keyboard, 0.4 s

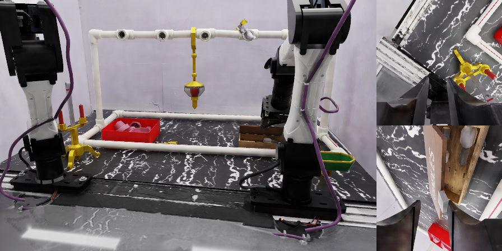R 264 284 913, 11 84 53, -17 54 -82, 40. L -455 123 813, -28 83 49, 88 1 48, 29. Camera 383, 0 31 95, 100 0 0

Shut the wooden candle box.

R> a2 f15 s8 i7 l2 x1
